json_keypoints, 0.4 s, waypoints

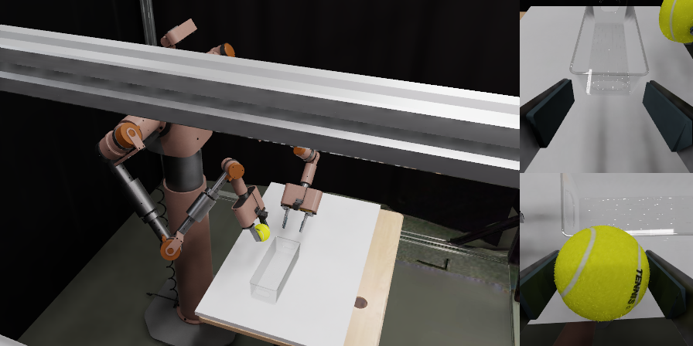R 404 -181 124, 42 -2 -91, -6 -100 -1, 64. L 497 -88 102, -4 -79 -61, -100 4 0, 61. Camera 865 -1476 1328, -28 78 -56, 94 34 0
{"right": {"points": [353.5, -178.3, 232.6, 406.4, -138.4, 123.9, 401.3, -222.7, 123.4]}, "left": {"points": [500.9, 6.5, 175.3, 456.0, -86.5, 101.8, 537.2, -90.0, 101.7]}}

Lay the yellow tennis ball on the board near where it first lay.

{"right": {"points": [325.2, -137.0, 206.9, 378.1, -100.8, 98.5, 373.7, -177.0, 97.7]}, "left": {"points": [501.0, 6.5, 175.4, 456.5, -86.4, 101.8, 537.1, -90.0, 101.8]}}
